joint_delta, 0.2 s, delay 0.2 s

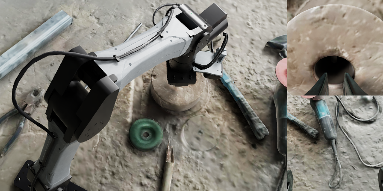R joints -14 77 97 -84 -7 -10, 275 -277 295, 46 1 -89, -3 -100 -2, 98. L joints -22 121 103 -69 0 41, 389 70 77, 5 -1 -100, -90 -44 -4, 20. Camera 54 6 804, 32 16 -93, 44 -90 0

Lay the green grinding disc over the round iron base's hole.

L487322317566501451512
